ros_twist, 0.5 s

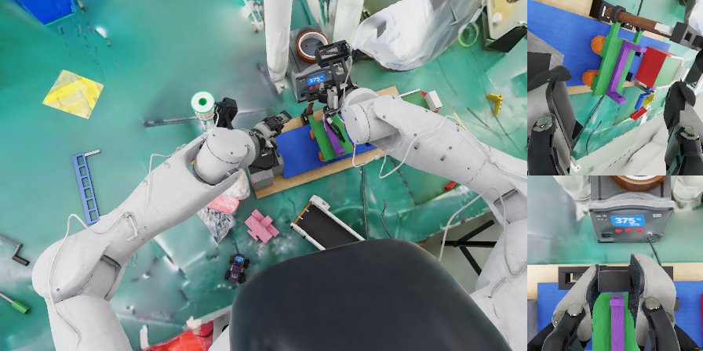R 559 -234 205, 70 5 -72, 7 -100 -1, 23. L 485 -87 194, 38 -60 -70, 37 -60 71, 70. Camera 193 25 1044, 21 -5 -98, -25 -97 0

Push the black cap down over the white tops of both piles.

right_twist: {linear: {x: 0.000, y: -0.003, z: -0.011}, angular: {x: 0.00, y: 0.00, z: 0.00}}
right_gripper: {position: 0.000}
left_twist: {linear: {x: 0.000, y: 0.000, z: 0.000}, angular: {x: 0.00, y: 0.00, z: 0.00}}
left_gripper: {position: 0.070}
